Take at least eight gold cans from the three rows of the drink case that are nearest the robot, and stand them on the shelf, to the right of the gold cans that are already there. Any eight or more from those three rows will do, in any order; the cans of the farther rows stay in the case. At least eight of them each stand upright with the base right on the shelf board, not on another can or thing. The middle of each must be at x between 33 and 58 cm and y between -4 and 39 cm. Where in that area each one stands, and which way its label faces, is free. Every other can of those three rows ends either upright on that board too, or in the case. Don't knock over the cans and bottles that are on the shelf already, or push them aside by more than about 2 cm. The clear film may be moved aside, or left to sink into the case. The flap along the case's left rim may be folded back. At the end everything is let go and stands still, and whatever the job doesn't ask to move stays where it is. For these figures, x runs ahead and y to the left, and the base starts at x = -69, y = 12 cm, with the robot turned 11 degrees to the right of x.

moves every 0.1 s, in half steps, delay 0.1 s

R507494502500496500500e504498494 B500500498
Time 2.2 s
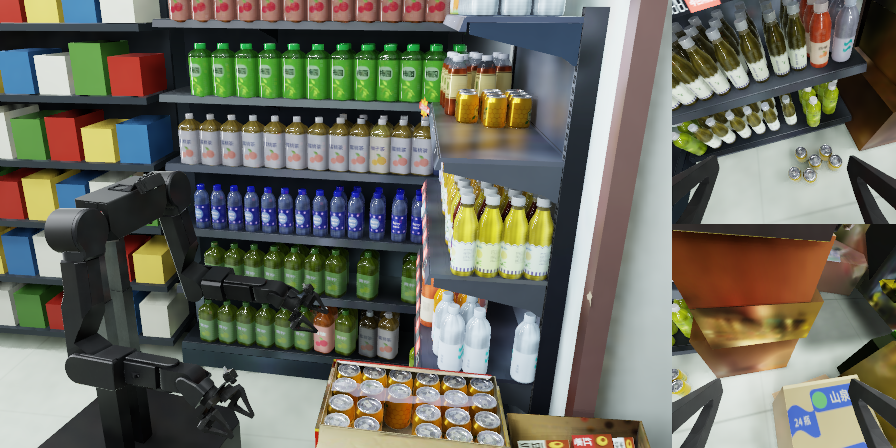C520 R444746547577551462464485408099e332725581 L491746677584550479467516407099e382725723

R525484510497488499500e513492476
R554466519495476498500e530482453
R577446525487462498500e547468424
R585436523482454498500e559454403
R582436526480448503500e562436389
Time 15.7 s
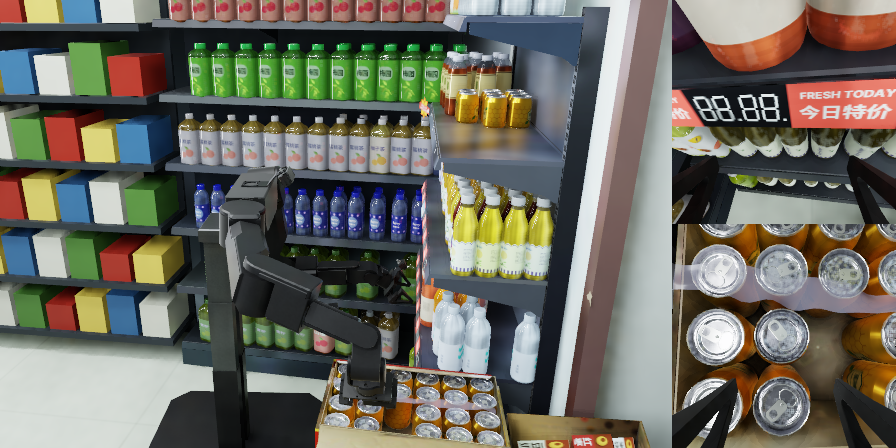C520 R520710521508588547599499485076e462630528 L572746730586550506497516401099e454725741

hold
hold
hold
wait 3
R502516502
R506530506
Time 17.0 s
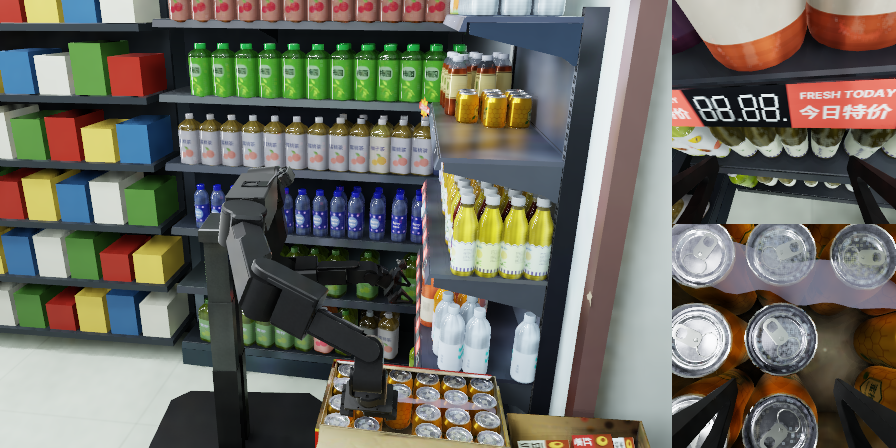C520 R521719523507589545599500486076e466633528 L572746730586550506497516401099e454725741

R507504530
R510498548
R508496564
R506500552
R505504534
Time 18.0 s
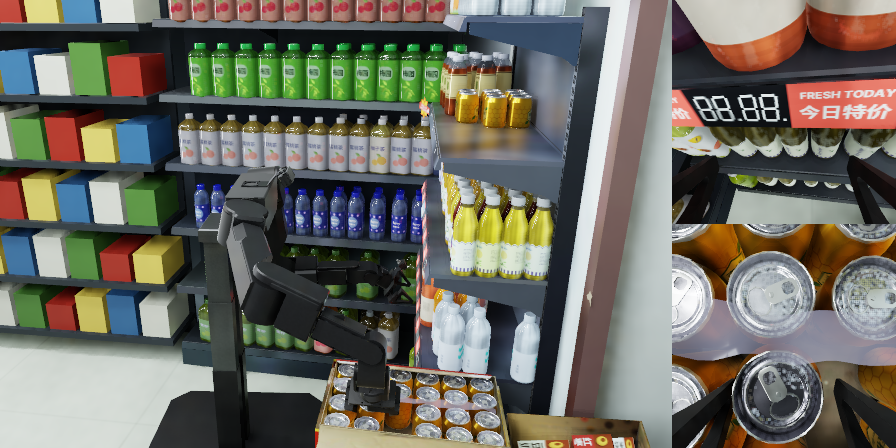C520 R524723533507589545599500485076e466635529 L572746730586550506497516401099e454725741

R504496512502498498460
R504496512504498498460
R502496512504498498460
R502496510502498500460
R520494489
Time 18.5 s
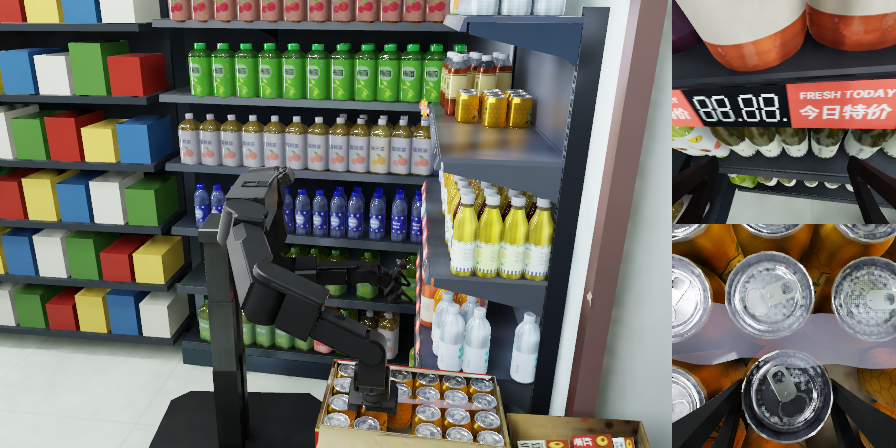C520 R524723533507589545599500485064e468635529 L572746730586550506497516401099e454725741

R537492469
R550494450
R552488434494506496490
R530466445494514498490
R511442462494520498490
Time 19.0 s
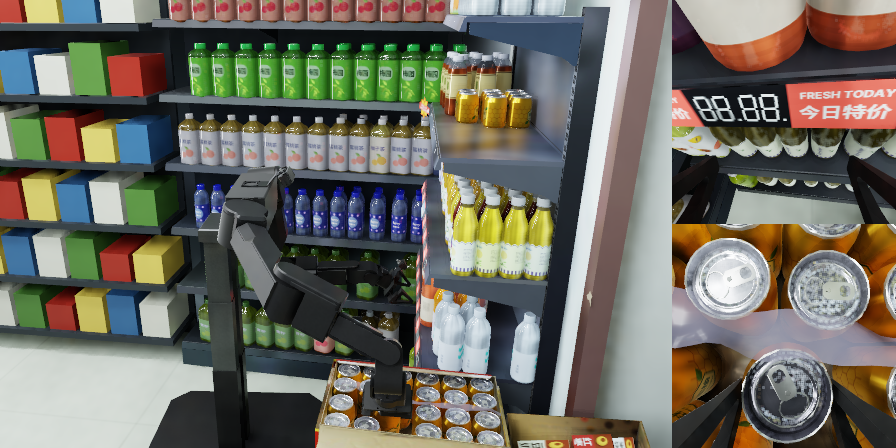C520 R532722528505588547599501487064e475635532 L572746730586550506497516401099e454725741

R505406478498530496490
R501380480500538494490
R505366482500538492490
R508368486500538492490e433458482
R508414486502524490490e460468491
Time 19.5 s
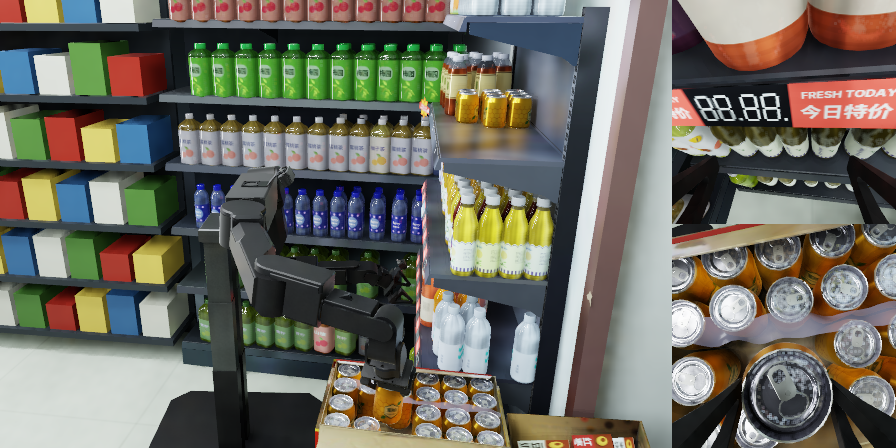C520 R534698530517588544592502461064e467630529 L572746730586550506497517401099e454725741

R493466464496512496490
R479508469496508504490
R487502480500506502490
R491498482500506500490
R491498480498506500490
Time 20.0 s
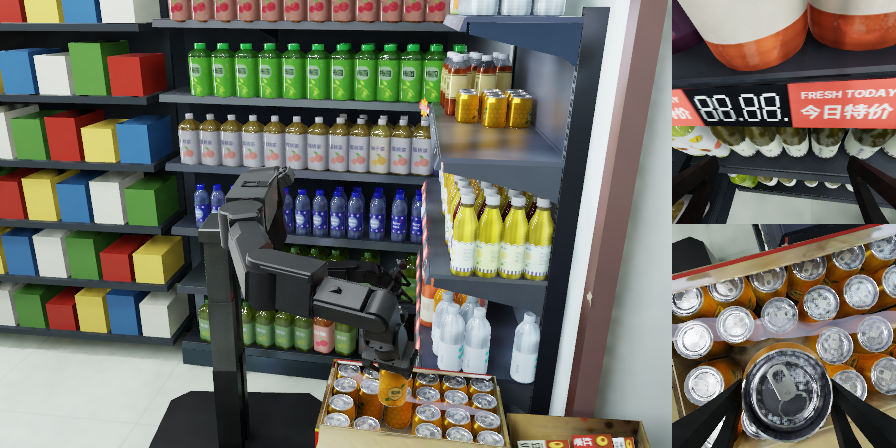C520 R534694527519589542591500458064e464627529 L572746730586550506497516401099e454725741

R491498484
R494500490
R500498496
hold
hold
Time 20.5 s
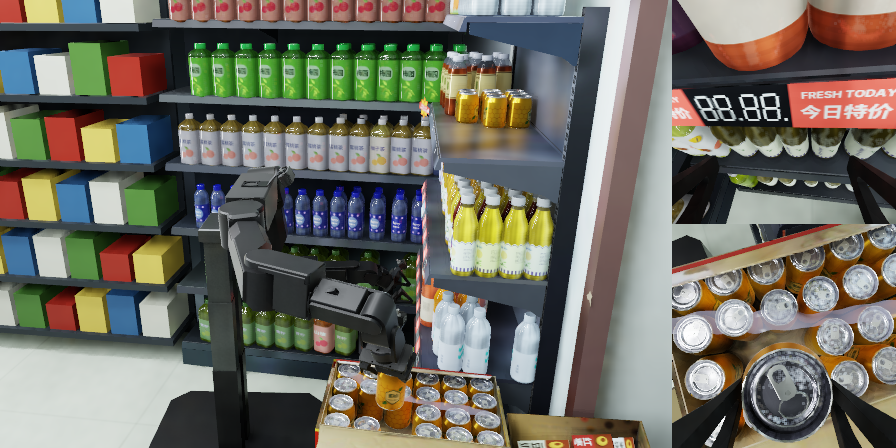C520 R533694525520589542590500456064e461626528 L572746730586550506497516401099e454725741

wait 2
R495460528504510498490
R488424556506518496490
R472400567506520494490
R460412573506516498490
R465422591508510498490
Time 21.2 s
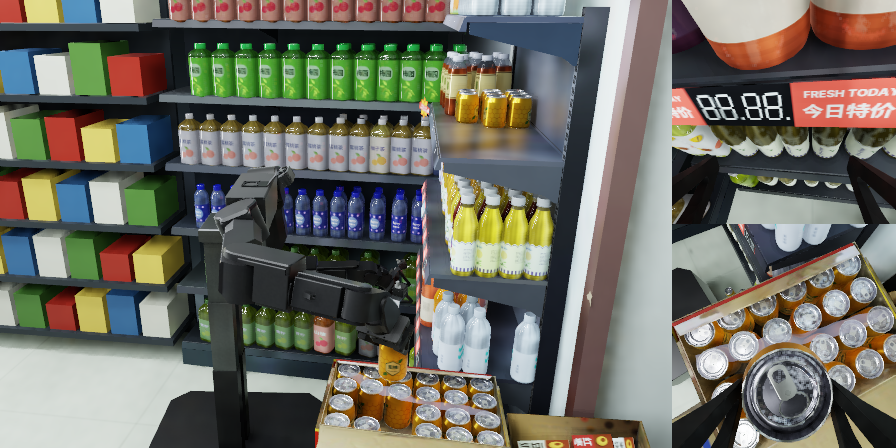C520 R531677534531586540579500439064e449623527 L572746730586550506497516401099e453725741

R475412601508508494490
R479400603508508490490
R479396599506510488490
R483392595506510486490
R483390593504508486490
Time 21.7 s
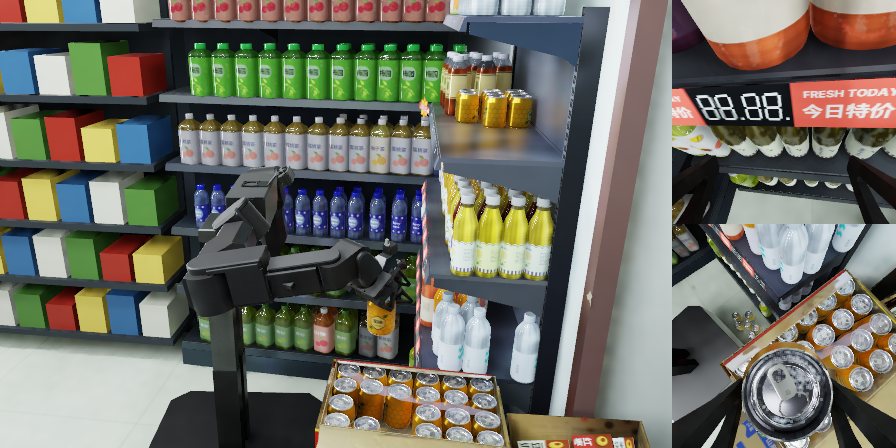C520 R527655551541583538566502425064e434628525 L572746730586550506497516401099e454725741

R487390588502508488490
R489390586502508488490
R493388580498502490490
R497384584494494492490
R502382578494496494490
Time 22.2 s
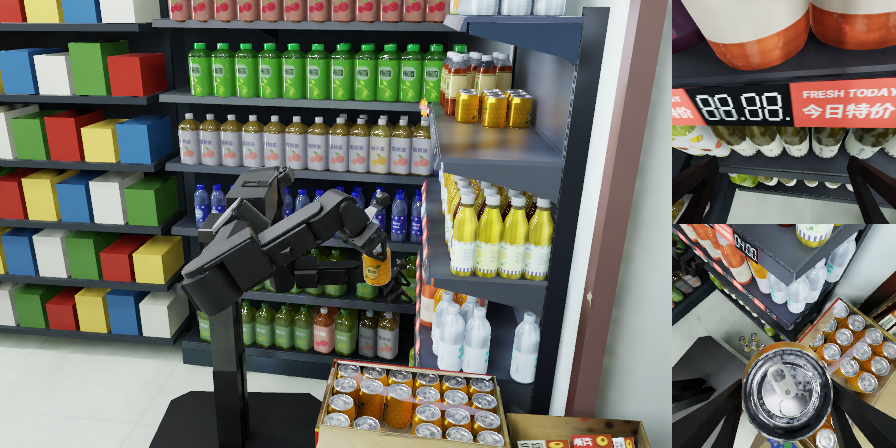C520 R526631567548580536557503418064e434625526 L572746730586550506497516401099e454725741

R504384572494496494490
R506386566496498494490
R510384562496498494490
R514382554498500494490
R514380552498502496490
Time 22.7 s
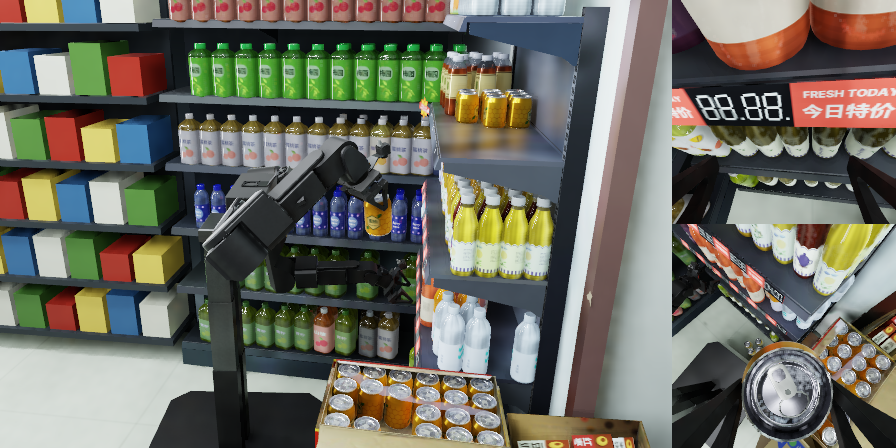C520 R527606581549580534556501417064e444608530 L572746730586550506497516401099e454725741

R512380550498504496490
R513382546498506496490
R515390546
R515388544500506498490
R519390545498508496490
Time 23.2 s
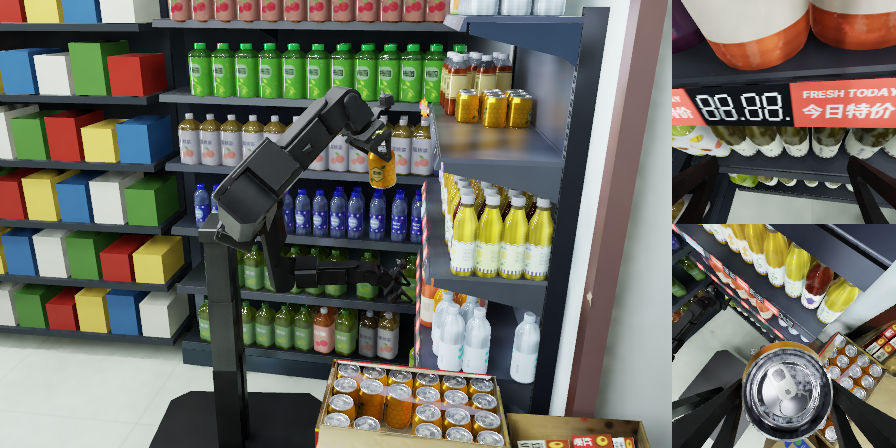C520 R530580593550580534554502416064e448585543 L572746730586550506497516401099e454725741

R524392547498510496490
R540406555500506498490
R558418558
R557452544500502500490
R549482528
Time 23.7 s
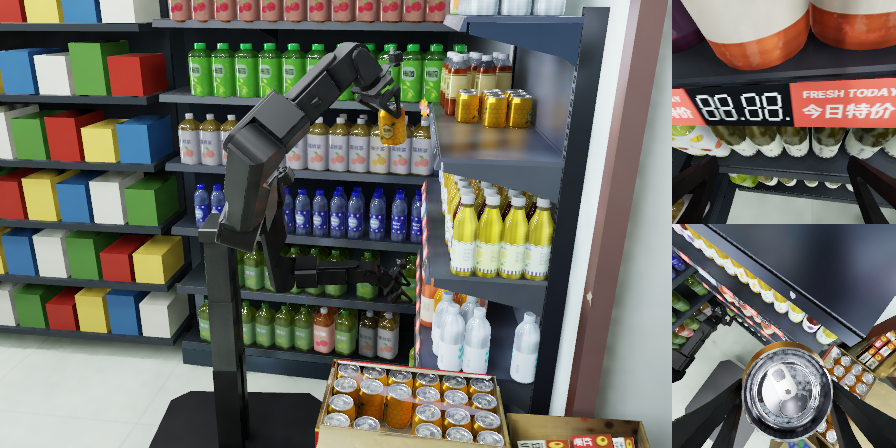C520 R538560606553579531552499414064e452567560 L572746730586550506497516401099e454725741

R535494519
R528494515500502502490
R525494519
R521496521
R516496515
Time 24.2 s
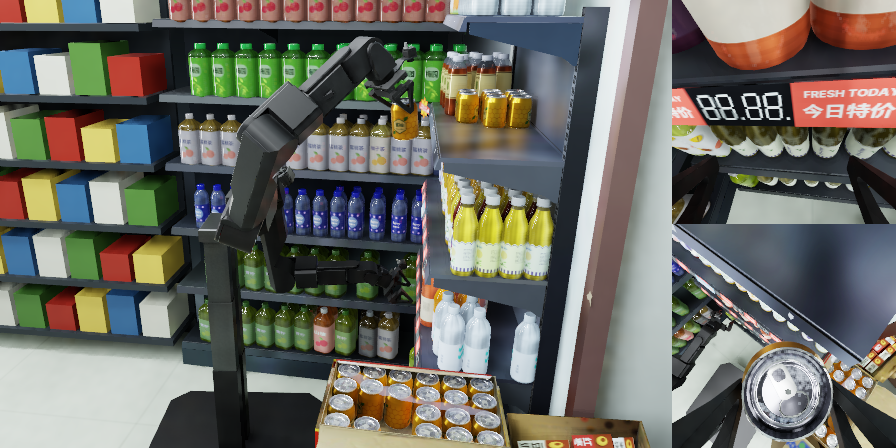C520 R544559609552580530551499414064e458564566 L572746730586550506497517401099e454725741

R516496513
R517496517
R517496517
R510496516
R504496512
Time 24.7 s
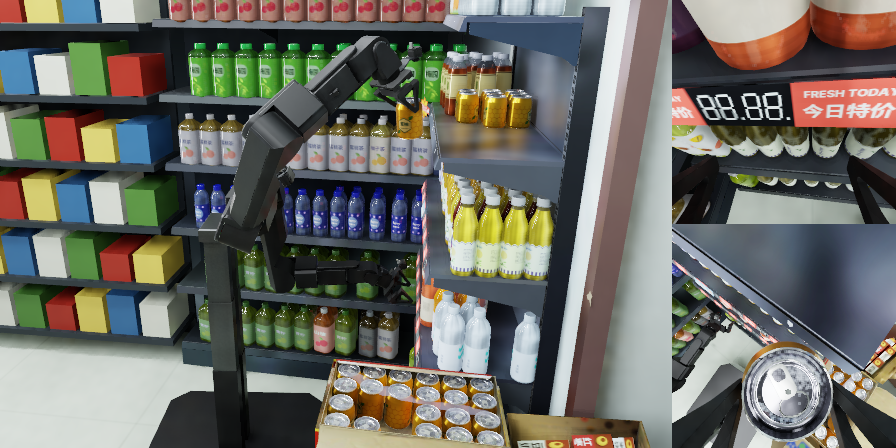C520 R547559610552580530550500414064e460563568 L572746730586550506497517401099e454725741

R502496510
R502496510
R502496510
R502496510
R502498510
R500500506
hold
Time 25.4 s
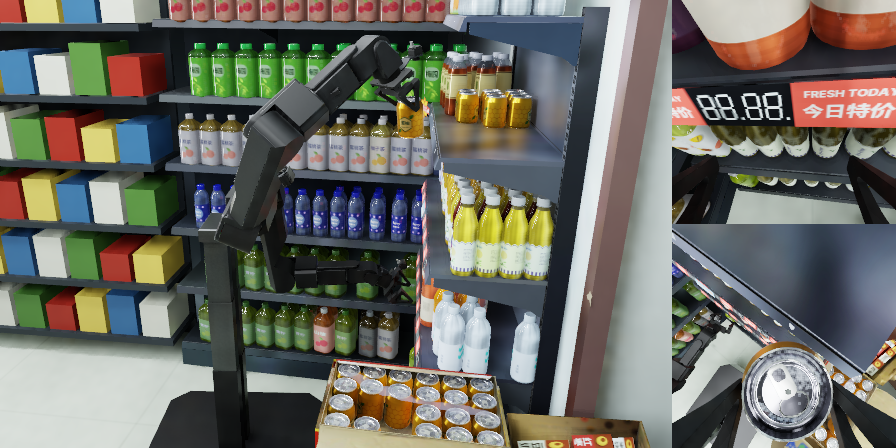C520 R547559611552580530551499414064e462563570 L572746730586550506497517401099e454725741

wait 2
R525502517498500502490
R549504532498500504490
R565508542498500506490
R563506540498500504490
R561498534498502504490
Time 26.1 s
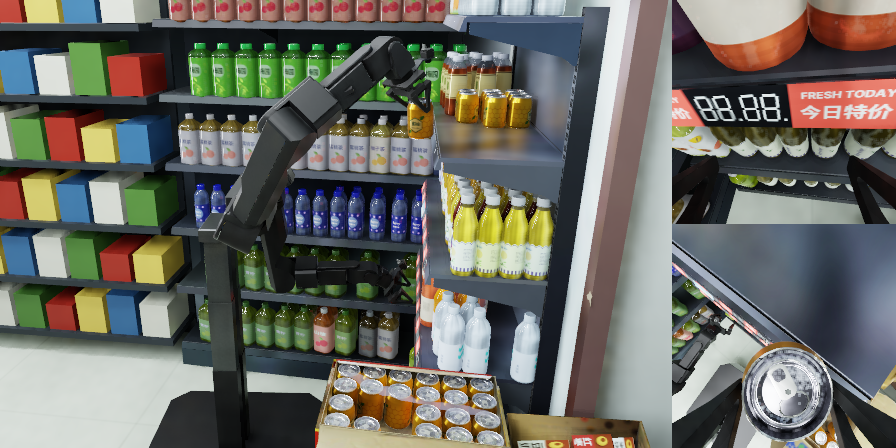C520 R558561618549582529552499414064e470561577 L572746730586550506497516401099e454725741

R561506532
R537488519
R539498519500502500490 L500494500
R524484503 L500496500
R541506515498502504490 L500496500
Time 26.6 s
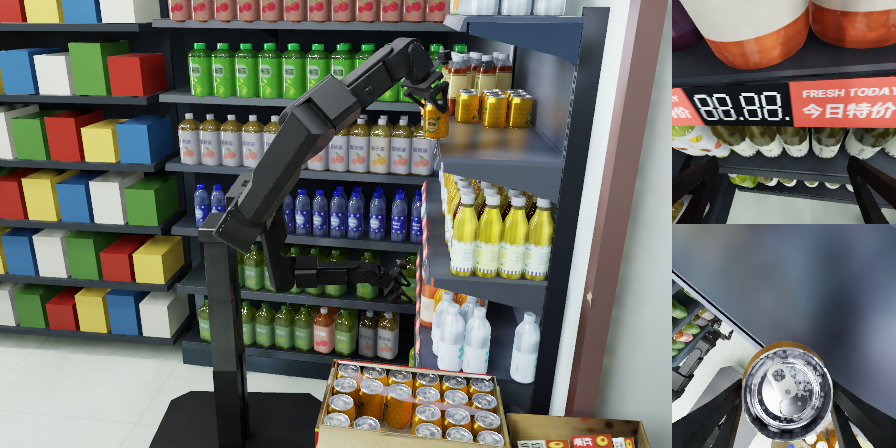C520 R568562625548583528552500414064e479560587 L572746730586550506497516401099e454724741

R530500511
R516486505
R522494507
R518482503 L498494502
R512480504 L500490500
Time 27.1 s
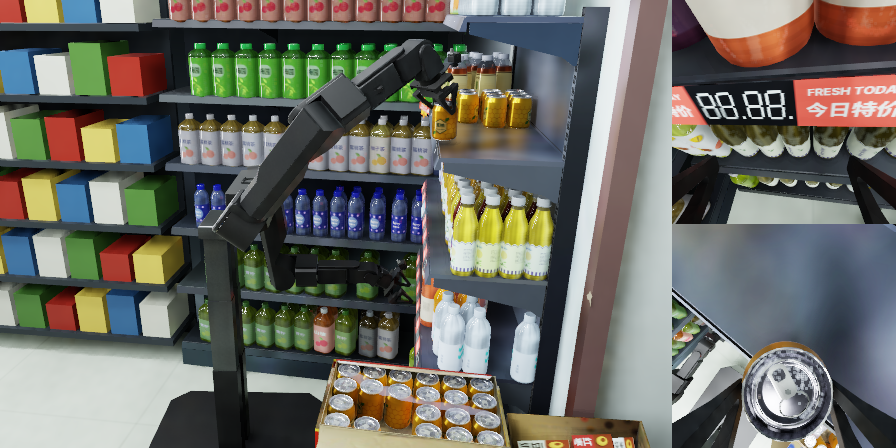C520 R574562628547584528552500415064e485560592 L572747731586551506497517401099e454722741

R528508513498502504490e525490519 L500494498e500480496
R526500509 L498496500
R518486507 L498496500
R528500513496500502490e523486525 Le502478496
R522488503
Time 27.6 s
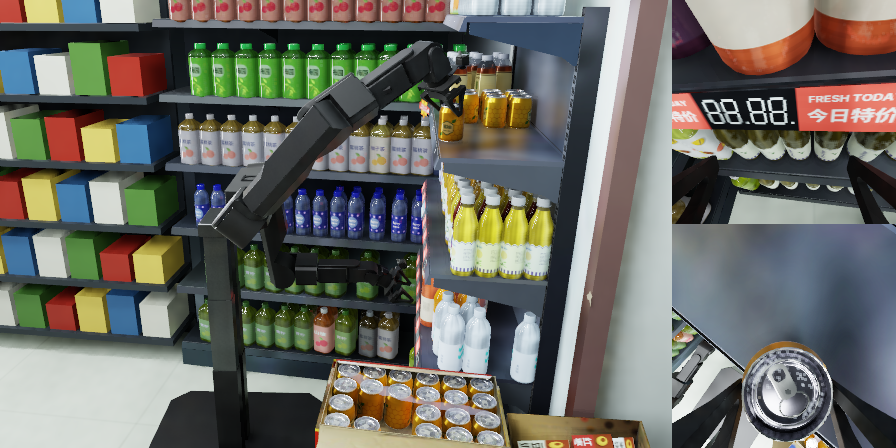C520 R578564632545585528553500415064e489559596 L572746731587550506497517402099e454720741

R516484503 L498492496
R504476498 L498494496
R520490505 L498498494
R520490505 L498500494
R514488506 L500500494
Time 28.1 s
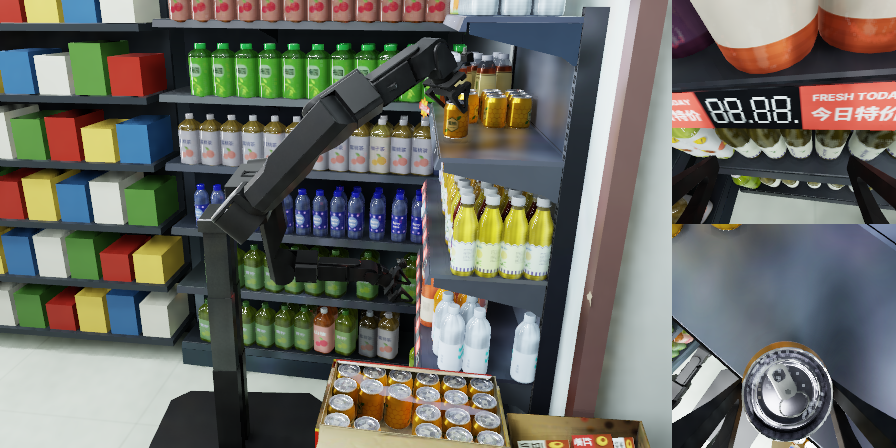C520 R582563634545585528553500415064e493558600 L572745731587550506497517402099e454717741

R528512511496502504490e525496523 L500502494e504482494
R526502503 L498504494
R516488503 L498498492
R504472496 L498496492
R524498507 L498496490
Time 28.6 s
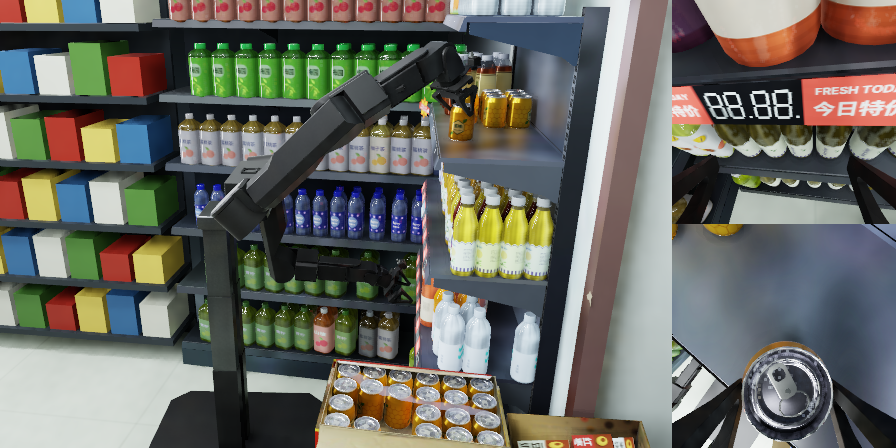C520 R586565637542586527553501415064e497558604 L572746732587550506497517402099e454715740

R524498507 L500494492
R516496505 L502494492
R506482494e502480504 L502496494e504480496
R520496499498504502490e514488512 L500498494e508476494
R520492499 L500494494
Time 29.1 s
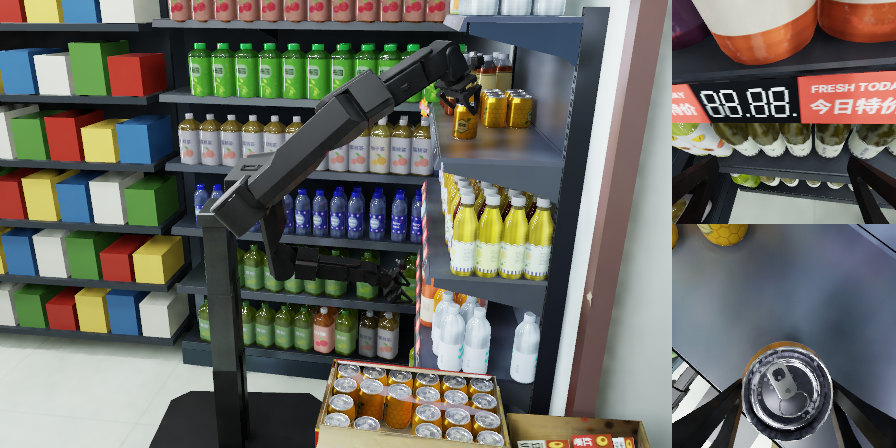C520 R590565639543586527553500415064e500557608 L571747731586551506497517402099e454712740

R514490500 L504488494
R502474498 L504488496
R502476496 L504488494
R516498505 L502490496
R516496505 L502492498
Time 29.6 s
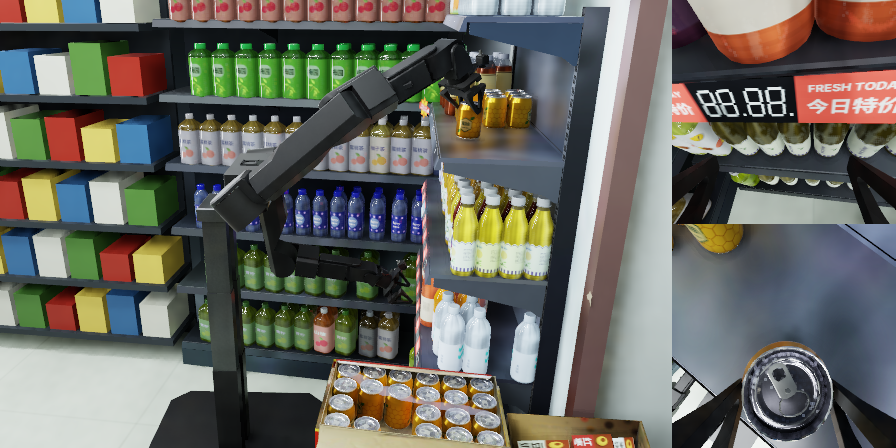C520 R592564640542587526552500415064e502556610 L571746731586551506497517401099e454709739

R512490502 L502496498
R516500501
R514490494
R508482496 L502492498
R510492502 L500496498
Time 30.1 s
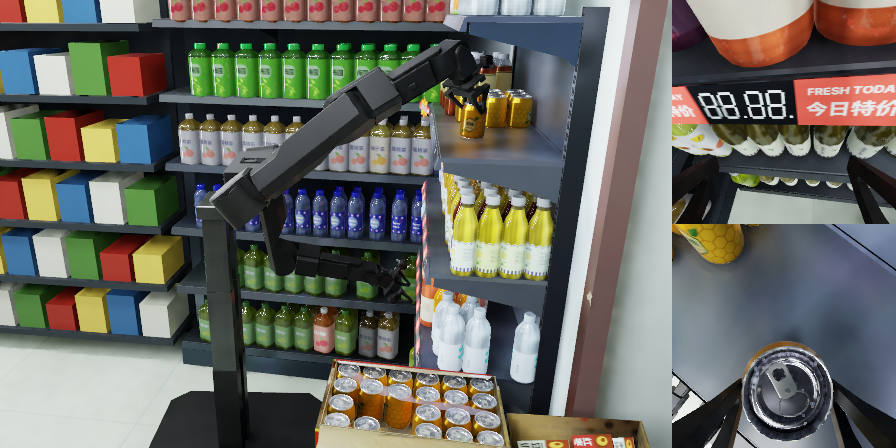C520 R595566643542587527552501415064e505556614 L572747731586550506497517401099e455707739

R510484500 L500494498
R514496504 L502494498
R510490498
R512496498 L502496498
R508486496
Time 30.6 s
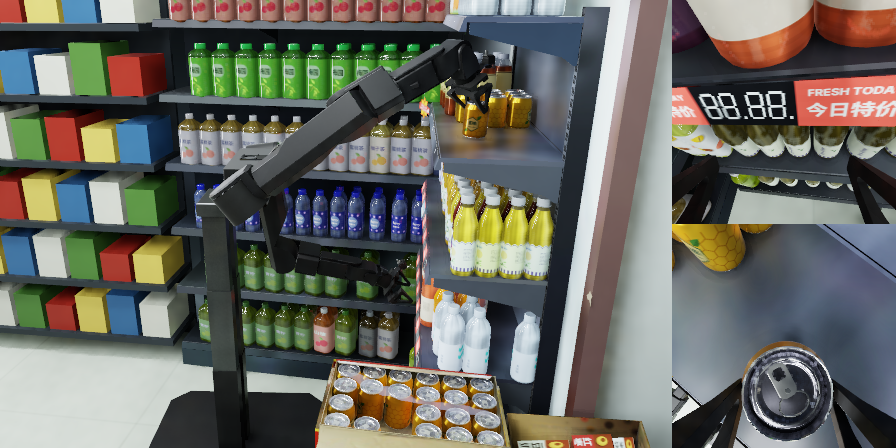C520 R598566644542587527552501415064e506556617 L572747731586551506497517401099e455705739

R506484496 L500492498
R506490498 L502492500
R508500498 L502494498
R508508498 L502496498
R508514496e507506484 L502496498
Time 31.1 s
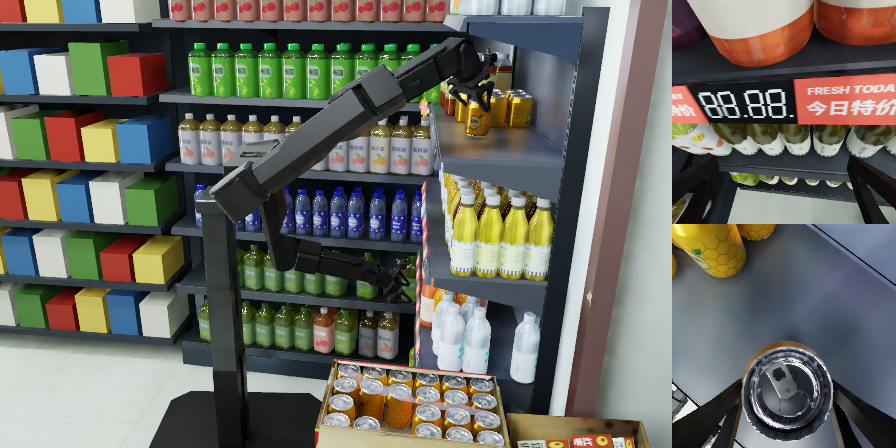C520 R599565645542587527552501415064e507555618 L571746731586551506497517401099e455703739

R506508496e507506478 L502496498
R498502510506494502522 L502496498
R498504500500496502522 L502496498
R500502494498500500520
R502502490
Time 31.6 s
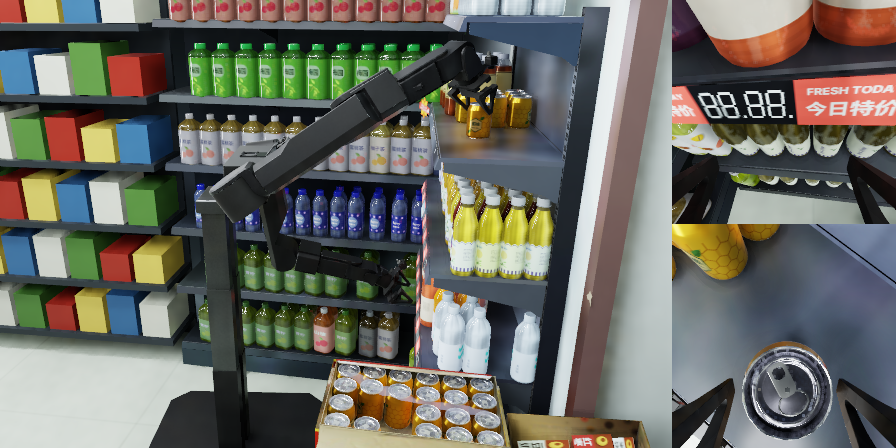C520 R600566646543586527553501415084e509557617 L571746730586551506497517401099e455703739

R500502490
R500504490
R500502492
R500500492
R500500494
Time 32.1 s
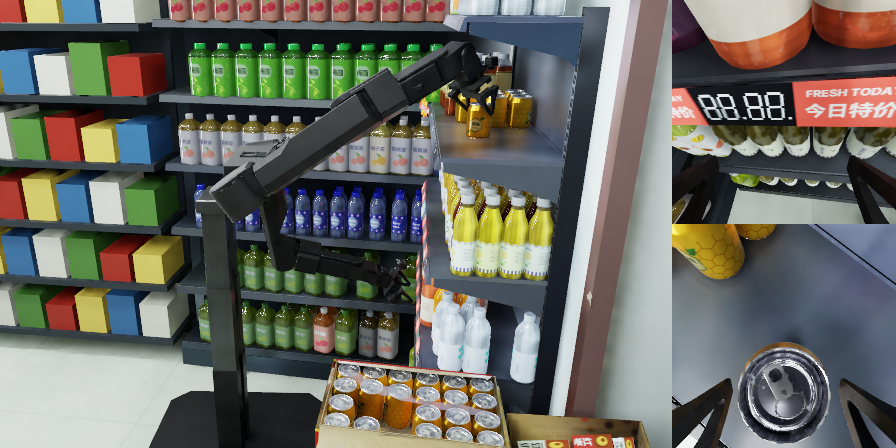C520 R600567646543587526553500415084e509557616 L572746730586551506497517401099e456703738

hold
hold
hold
hold
R473494483
R449492468
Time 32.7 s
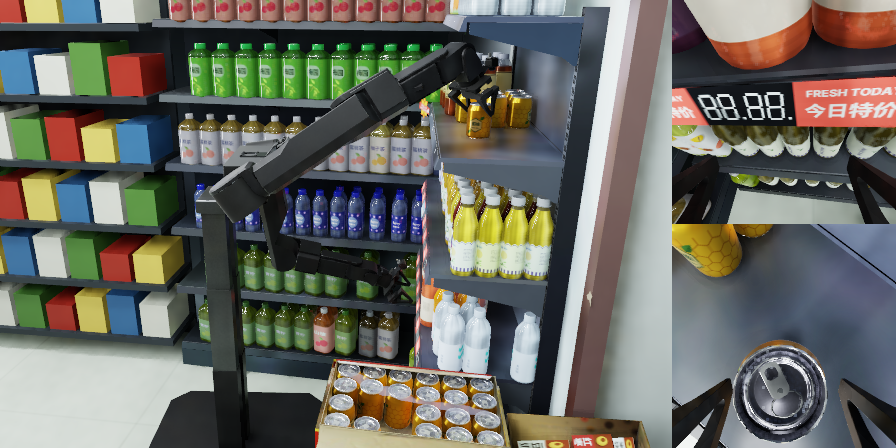C520 R600568645543586527551501414084e507555611 L572746730586551506497517401099e456703738

R427486456
R427488466e453480387
R427502480496494498500e459494397
R426504490506490498500
R425504476502492498500
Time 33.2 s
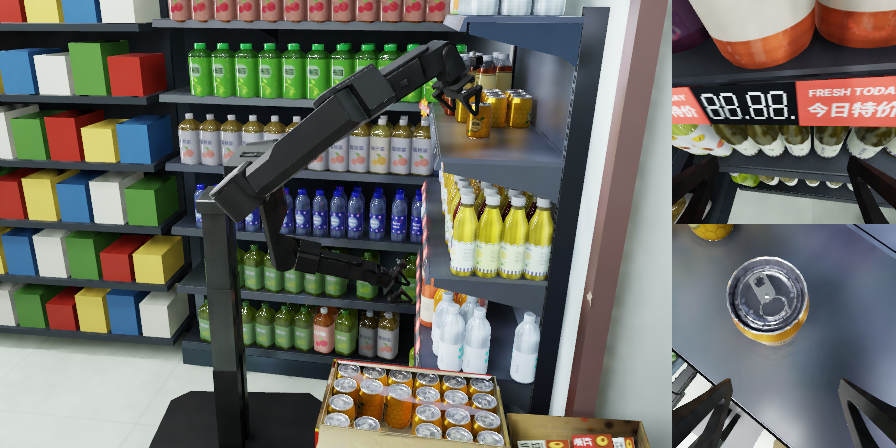C520 R585567633544586526550500414084e496551587 L572746731586551506497517401099e455703739

R425492472500494496500
R427490474500496496500
R429494474502496496500
R429496472502496496500
R429494468502496496500
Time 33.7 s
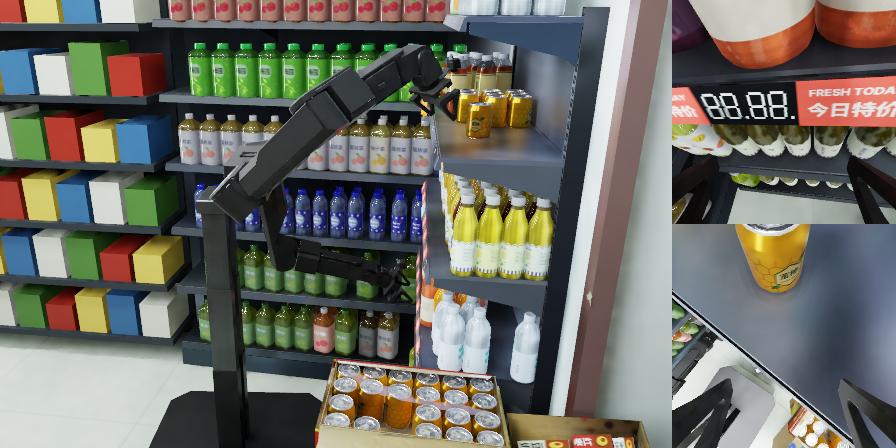C520 R569567624546585527551500414084e484551569 L572746731586551506497517401099e455703739

R429492470502496494500
R429492472502496494500
R429494472502496496500
R433500468502496496500
R433504466502496494500
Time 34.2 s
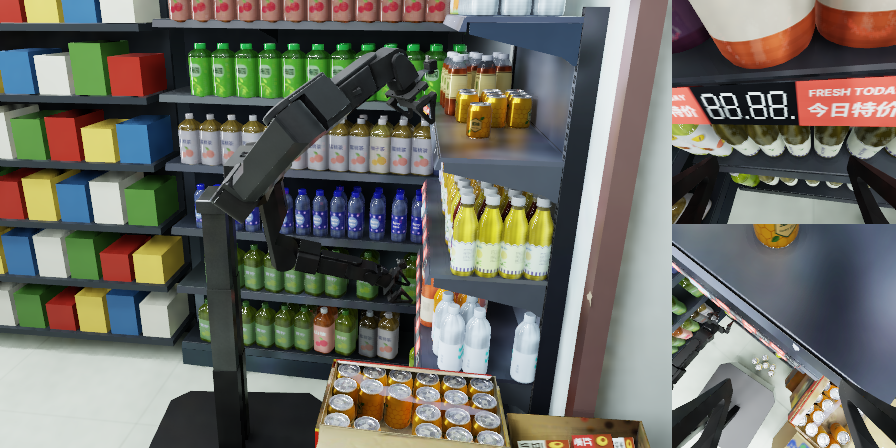C520 R554567615549582529551500414084e471556555 L572746731586551506497517401099e455703739

R435510464502498494500
R441520464
R449530464500496496500
R455536463500494496500
R463542463500494496500
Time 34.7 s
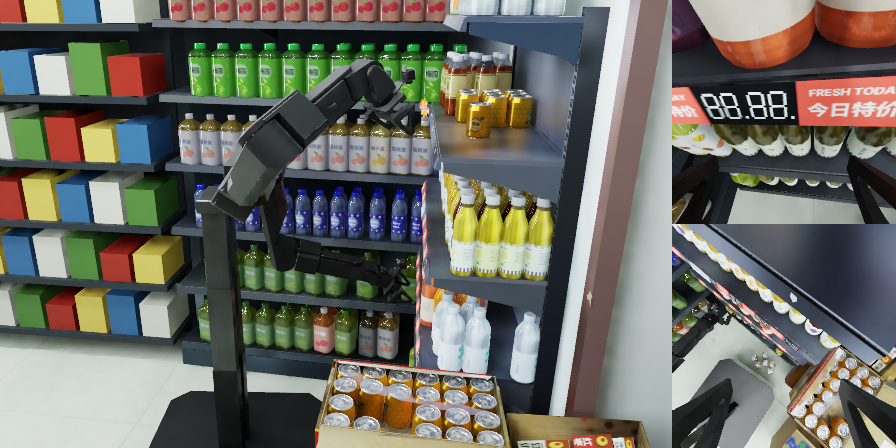C520 R541574605550581532553501415084e459565543 L572746731586551506497517401099e455703739

R471550465
R477556467500496500500
R483562467500494502479
R491568466498496502479
R495574468498496502488
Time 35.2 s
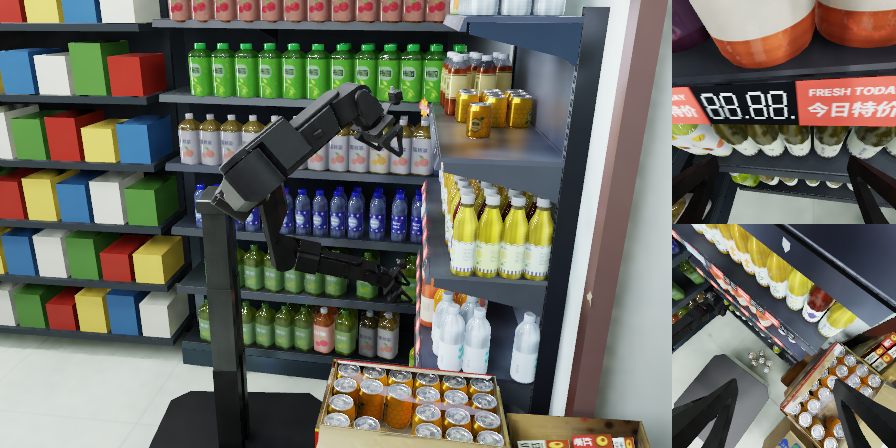C520 R535587596551580533556499417061e452577534 L572746731586551506497517401099e455703739

R491572470
R491570468500496502500
R491568468
R493570468500498504500
R491570468500496502500
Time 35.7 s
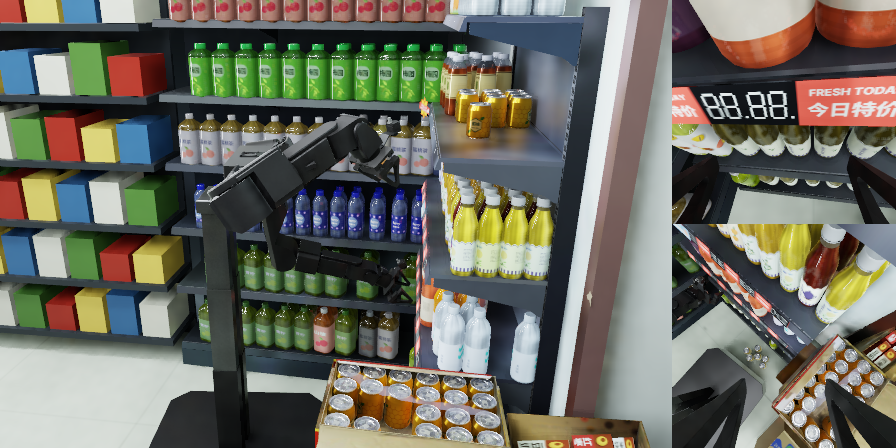C520 R534603588550580535559498419062e446588529 L572746731586551506497517401099e455703739

R491570468500496502500
R491568466502498504500
R491568468502496504500
R493568466
R493568462500498502500
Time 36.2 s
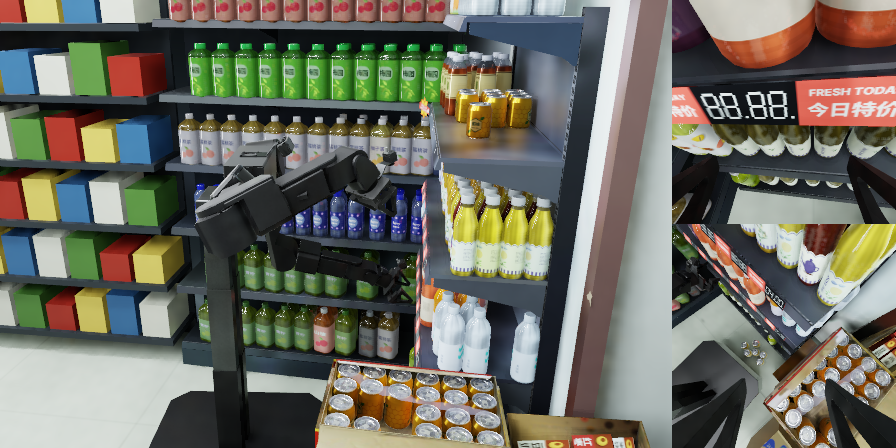C520 R532620580548580537563499422062e440598526 L572746731586551506497517401099e455703739

R493568462
R493566460502500504500
R493566456
R494564448500502502500
R492562448502500502500
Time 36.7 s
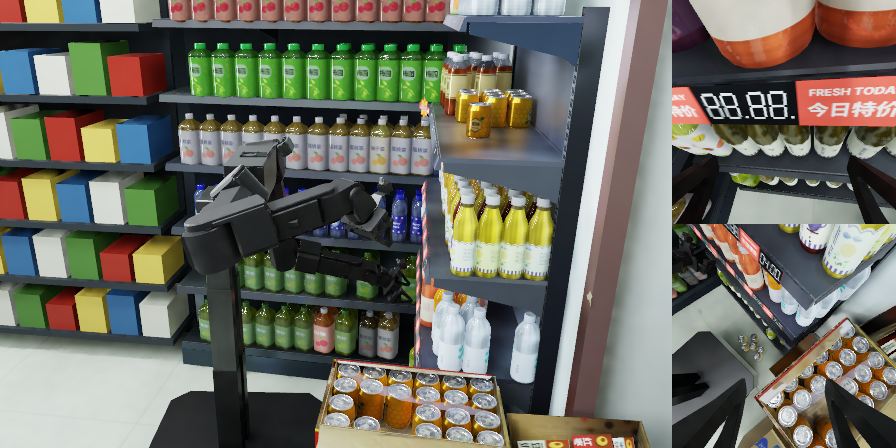C520 R528636573546580539567498426062e435605525 L572746731586551506497517401099e455703739

R492562448502498504500
R492564444500498506500
R492564444498498506500
R490562442498494504500
R486562442498492506500
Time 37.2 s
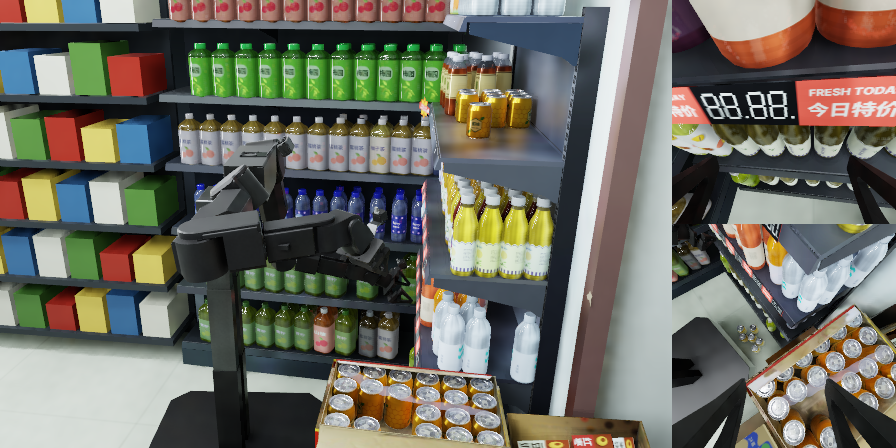C520 R525650564541580543574498433062e431608525 L572746731586551506497517401099e455703739

R488562438496494506500
R486560436496492506500
R484560436496490506500e516482500
R486558434496492506500e522480499
R486554438494490506500
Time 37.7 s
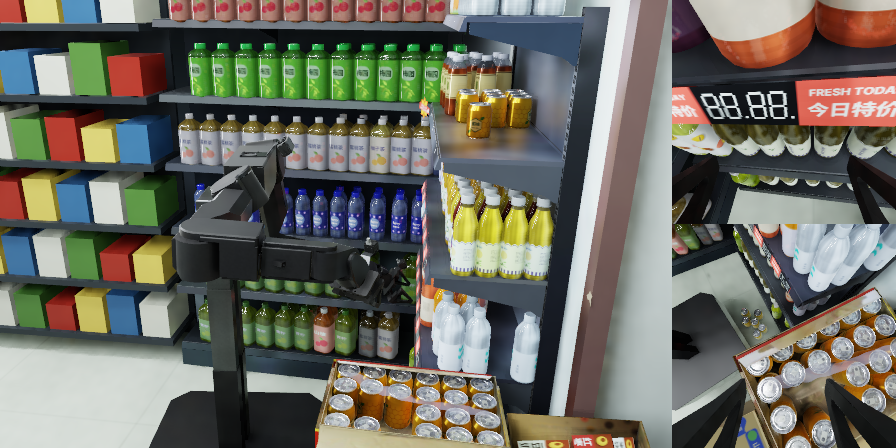C520 R518667552531583546582501443062e433608525 L571746731586551506497517401099e455703739

R496542442494488502500
R496542446494488502500
R486554442492488506500
R482554445494486506500
R486550446494486506500
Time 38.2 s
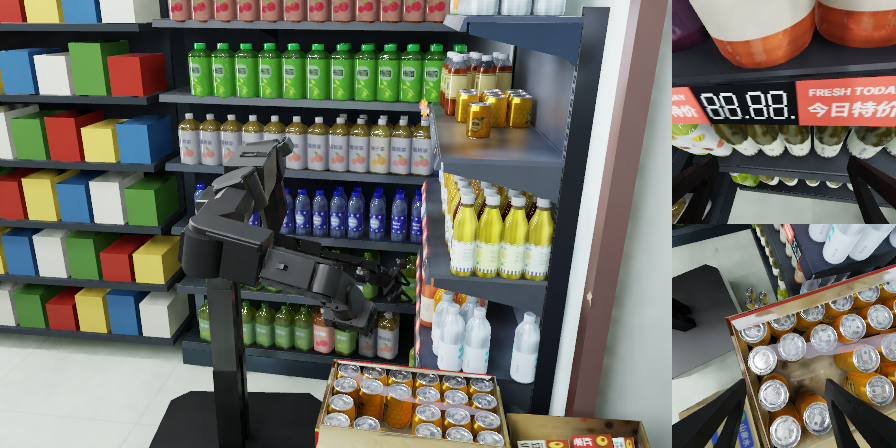C520 R513679540525585546590498456062e438606525 L571746731586551506497517401099e455703739

R488548448494486506500
R486550450494486504500
R485552452494486504500
R483556455494484506500
R487556460494482506500
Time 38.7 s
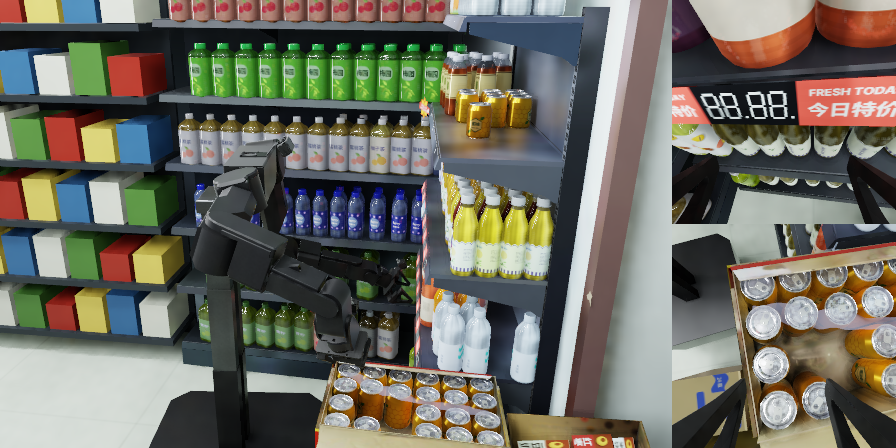C520 R508692529517587547595498470062e446605525 L571746731586551506497517401099e455703739

R493548466494484504500e542514503
R495544476494488504500e532520503
R504536486498494500500
R514528492498492500500
R514524494498494500500
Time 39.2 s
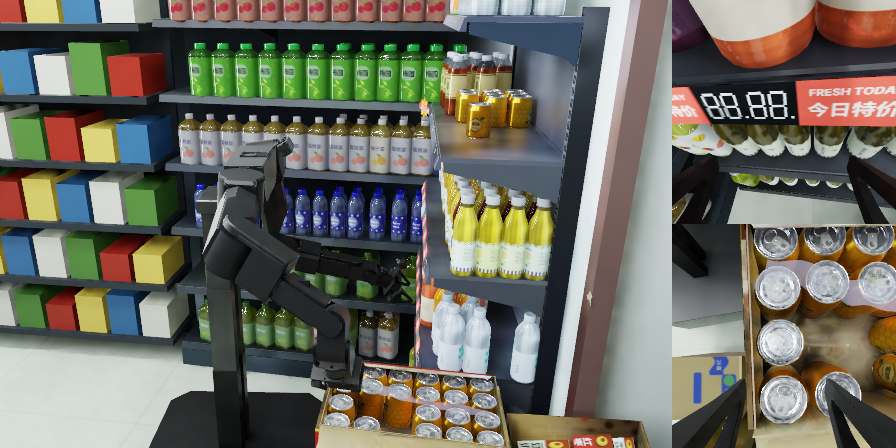C520 R505703525510588546598499481062e453608526 L571746731586551506497517401099e455703739

R508522494498496502500
R502520492498496502500
R502520490
R504518494498496502500
R504518496
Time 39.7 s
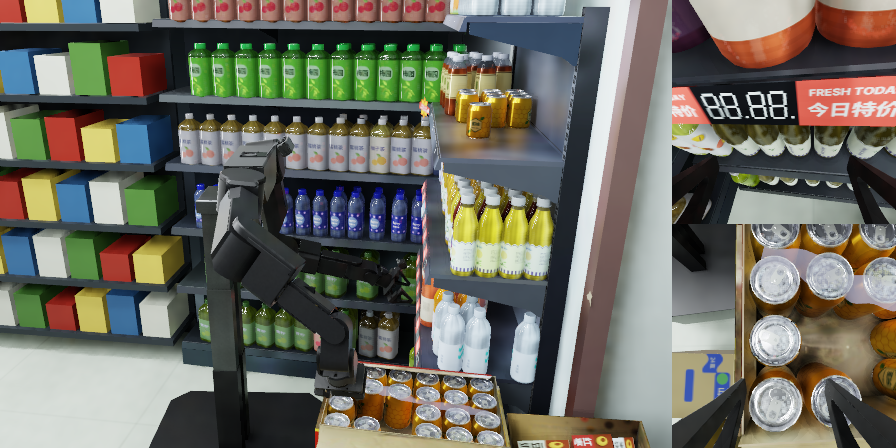C520 R506707524509588547599498484062e457609526 L571746731586551506497517401099e455703739

R506518494496496502500
R506510496
R506504496
R506502496
R506502496
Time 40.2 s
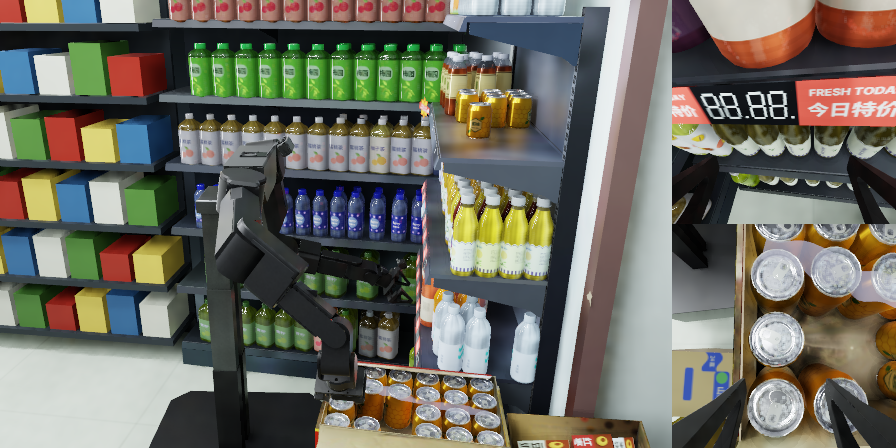C520 R505709524508588546599499485062e459610527 L571746731586551506497517401099e455703739

R506502496
R506502496
R506502498
hold
hold
hold
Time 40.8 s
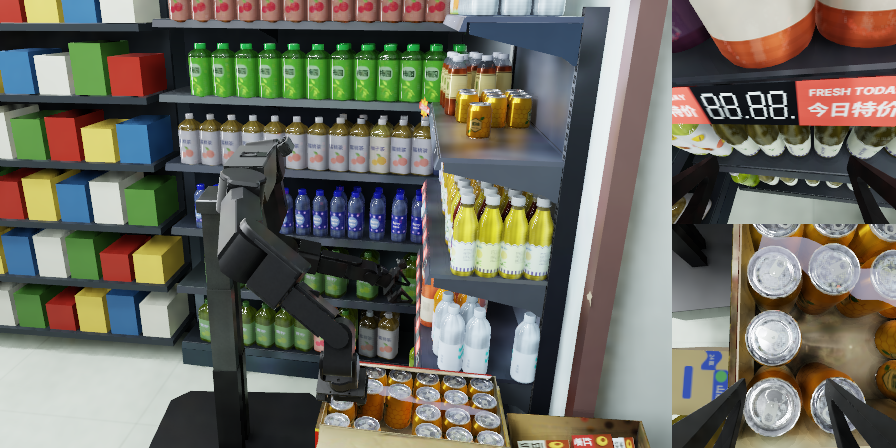C520 R506709524508589546599499486062e460611527 L571746731586551506497517401099e455703739

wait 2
R498514502
R496528502
R494536508
R496532508
R500524510
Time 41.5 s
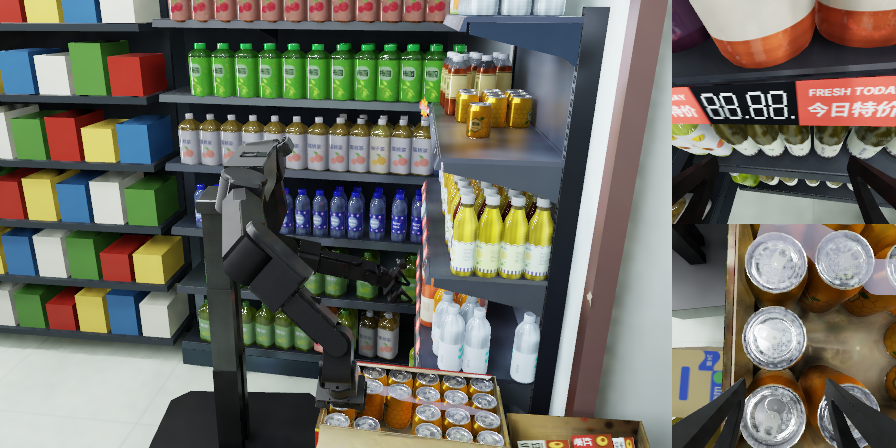C520 R506716524508589546599499486062e462613528 L571746731586551506497517401099e455703739

R500518510
R505508520502500500512e494510498
R505502528502502500512e488506496
R515496546502500498513
R514494564504498498508
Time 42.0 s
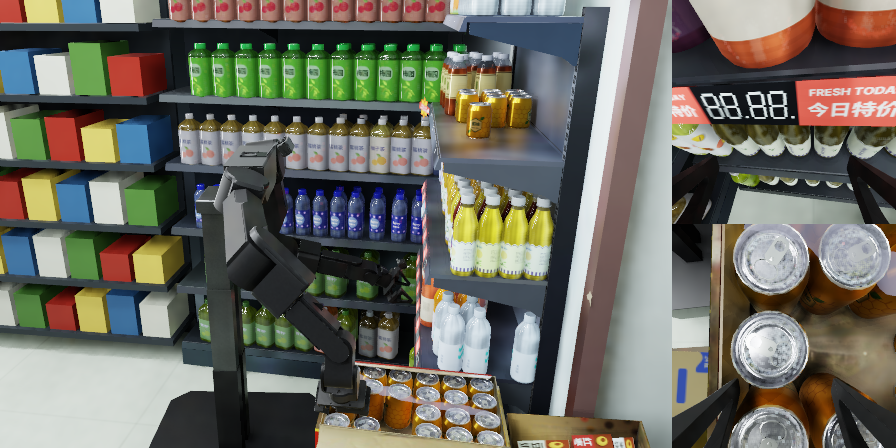C520 R507720527507590543599499485075e464616528 L571746731586551506497517401099e455703739

R512498560508498498500
R507502548508496498496
R505510530504498500494
R505516532504498500495
R507510528
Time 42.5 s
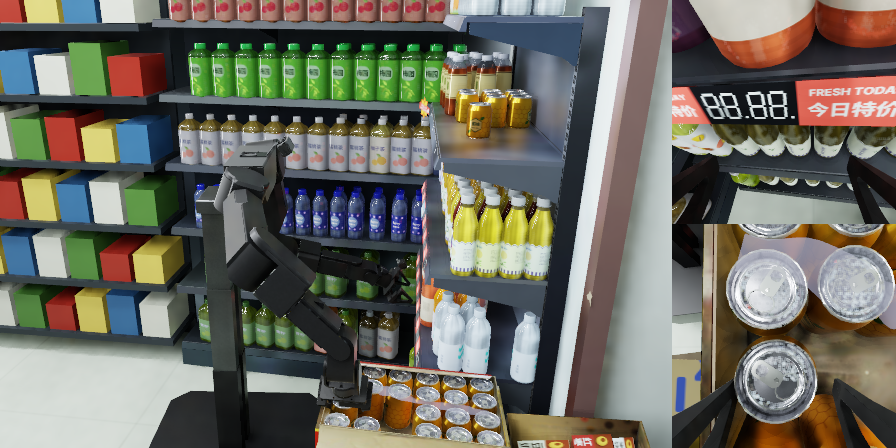C520 R508721534508590544599499484073e464616528 L571746731586551506497517401099e455703739

R503504522
R500498516504498500460
R500498516504498500460
R504496516504498500460
R504496514504498500460
